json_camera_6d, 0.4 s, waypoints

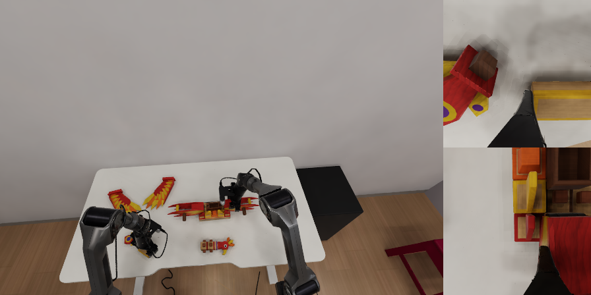R 45 278 1054, -25 64 73, -10 -77 63, 42. L -352 476 976, -12 78 62, 87 38 -31, 63. Camera 1073, -1 -63 -77
{"right": {"position": [0.045, 0.278, 1.054], "rotation": [-0.964, -0.081, -0.254, -0.102, -0.768, 0.633], "gripper": 0.042}, "left": {"position": [-0.352, 0.476, 0.976], "rotation": [0.475, -0.502, 0.723, 0.872, 0.377, -0.311], "gripper": 0.063}}

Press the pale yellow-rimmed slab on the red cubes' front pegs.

{"right": {"position": [0.044, 0.277, 1.054], "rotation": [-0.961, -0.082, -0.265, -0.111, -0.761, 0.639], "gripper": 0.058}, "left": {"position": [-0.333, 0.436, 0.950], "rotation": [0.427, -0.571, 0.701, 0.899, 0.355, -0.259], "gripper": 0.022}}
